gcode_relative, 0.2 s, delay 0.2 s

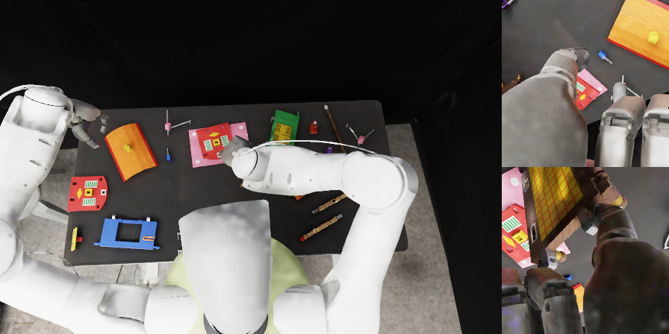R 423 -8 207, 13 -19 -97, -85 -53 -1, 68, tips -49 -54 204, -48 -134 202, -20 -74 103, 1 -77 96, 20 -84 87. L 477 389 320, -28 4 -96, 96 1 -28, 41, tips -47 69 201, -46 120 202, -20 74 102, 0 76 96, 18 82 86. Camera 58 -20 1217, 33 -2 -94, -3 -100 1

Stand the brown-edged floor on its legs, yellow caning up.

T1 G91 G1 X-6.5 Y9.3 Z-5.6 A0.9 B0.4 C0.1 S60.3
T2 G91 G1 X0.0 Y0.0 Z0.0 A0.0 B0.0 C0.0 S39.9
